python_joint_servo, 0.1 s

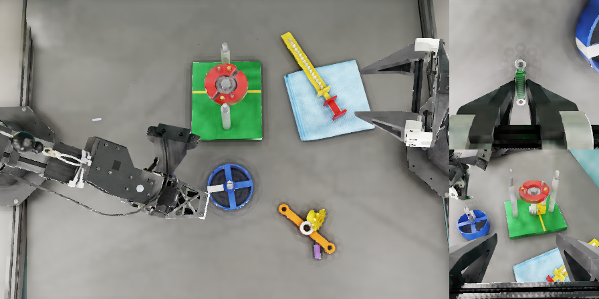R joints -12 -64 72 4 14 -5, 48 -220 227, 17 92 -36, 98 -19 0, 62. L joints -16 14 25 1 51 -94, -100 107 36, 0 -1 -100, -22 -98 1, 10. Camera -152 -14 805, 20 2 -98, -1 -100 -3
right.servo_j([-0.204, -1.118, 1.248, 0.078, 0.245, -0.088])
right.gripper.move(0.062)
left.servo_j([-0.277, 0.244, 0.437, 0.016, 0.891, -1.633])
left.gripper.move(0.010)

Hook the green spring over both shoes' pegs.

left.servo_j([-0.282, 0.208, 0.408, 0.018, 0.950, -1.631])
left.gripper.move(0.000)
